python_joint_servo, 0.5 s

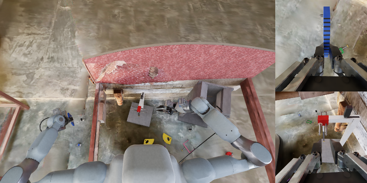R joints 3 13 -43 115 53 -24 -48, 395 -117 466, 14 75 -65, 98 -18 0, 18. L joints -3 8 61 -103 -125 39 -35, 362 547 297, 25 10 -96, 40 -92 1, 10. Camera 53 30 1549, 40 -1 -91, -1 -100 0
right.servo_j([0.053, 0.227, -0.752, 1.999, 0.919, -0.414, -0.843])
right.gripper.move(0.018)
left.servo_j([-0.054, 0.133, 1.069, -1.795, -2.183, 0.672, -0.603])
left.gripper.move(0.010)

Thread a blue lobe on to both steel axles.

right.gripper.move(0.019)
left.servo_j([0.391, 0.294, 0.412, -2.017, -2.413, 0.743, -0.714])
left.gripper.move(0.000)
